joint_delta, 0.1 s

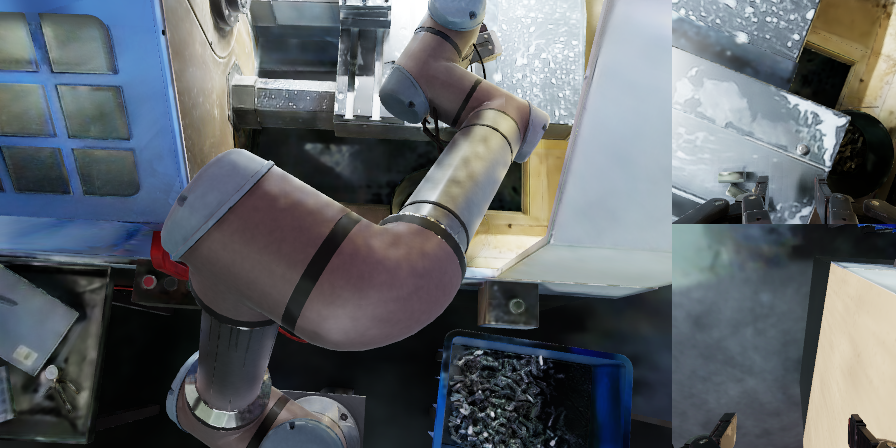R joints 46 -126 110 -95 -70 -41, 376 -438 735, 48 0 -88, -2 100 -1, 87. L joints 62 -61 97 -127 -91 -138, 612 206 355, 0 -1 -100, -93 -35 1, 40. Camera 146 307 1351, 22 6 -97, 7 -100 -5

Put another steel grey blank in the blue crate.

R500500500500500500501 L530561398538497491500
